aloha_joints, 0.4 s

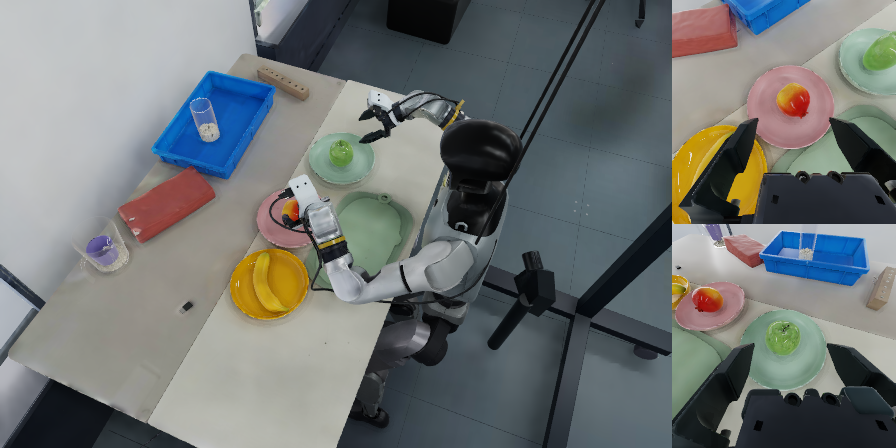R joints -13 -58 -18 -5 32 52 42, 332 -278 128, 75 33 -57, 38 -92 -2, 81. L joints -61 32 -26 3 -73 75 21, 373 29 127, 56 -40 -73, -59 -80 -2, 81. Camera 11 642 1147, 22 -50 -84, -92 -40 0
[-1.060, 0.563, -0.446, 0.047, -1.275, 1.313, 0.362, 0.99, -0.224, -1.018, -0.316, -0.085, 0.555, 0.914, 0.730, 0.99]

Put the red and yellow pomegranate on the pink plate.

[-1.054, 0.568, -0.431, 0.048, -1.288, 1.318, 0.366, 1.00, -0.224, -1.018, -0.316, -0.085, 0.555, 0.914, 0.730, 1.00]
